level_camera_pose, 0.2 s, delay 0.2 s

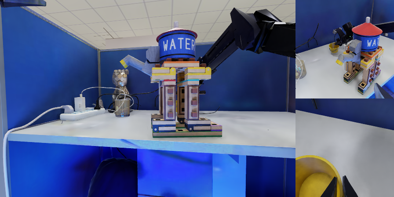R 206 48 754, -8 58 81, 100 0 10, 7. L -215 -211 288, 73 10 68, 68 0 -73, 86. Camera 124, 0 4 100, 100 1 0
R552512438492558581600500510007 L446447322573510568568500427086

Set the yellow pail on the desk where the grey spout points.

R548490439489550586599500513000 L446447322573510568568500427087
